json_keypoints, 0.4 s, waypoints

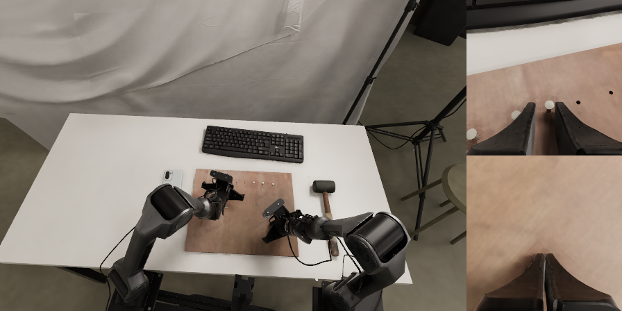R 227 -126 21, 35 29 -89, 65 -76 1, 0. L 386 49 19, 77 -21 -60, -28 -96 -2, 16. Camera -104 15 946, 56 2 -83, 5 -100 1
{"right": {"points": [185.1, -160.6, 127.6, 220.5, -118.0, 20.7, 233.5, -133.2, 20.8]}, "left": {"points": [293.6, 75.0, 91.2, 380.8, 32.2, 18.6, 390.9, 66.5, 19.2]}}

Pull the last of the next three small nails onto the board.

{"right": {"points": [173.5, -169.0, 116.2, 200.7, -133.2, 4.4, 213.7, -148.4, 4.5]}, "left": {"points": [295.8, 72.7, 94.4, 383.0, 28.6, 22.5, 393.2, 63.1, 22.7]}}
